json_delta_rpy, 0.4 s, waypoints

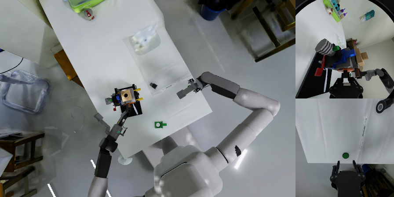R 319 -355 69, 0 1 -100, 100 -5 0, 54. L 427 58 150, 45 -83 -34, -17 -45 88, 16. Camera 352 -34 1318, 5 -2 -100, -55 -84 -1

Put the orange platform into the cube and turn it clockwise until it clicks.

{"right": {"position": {"x": -0.2, "y": 0.0, "z": 0.2}, "rotation": {"roll": 0.1, "pitch": 0.0, "yaw": 0.0}}, "left": {"position": {"x": 0.3, "y": 0.1, "z": 0.8}, "rotation": {"roll": 15.2, "pitch": -5.9, "yaw": -0.8}, "grip": 0.00}}
